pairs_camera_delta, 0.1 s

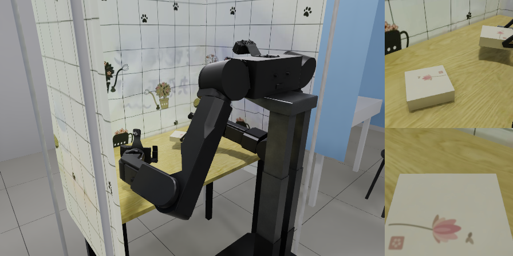R -40 46 1440, -85 36 38, 27 -34 90, 88. L -207 92 1125, 3 -17 98, 100 2 -3, 99. Camera 598, 0 -94 -34

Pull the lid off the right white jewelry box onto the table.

R: position x=-2 y=+24 z=-4 rotation rx=-0.8 ry=-0.3 rz=-1.5 grip=-3 | L: rotation rx=+0.0 ry=+0.0 rz=+0.1
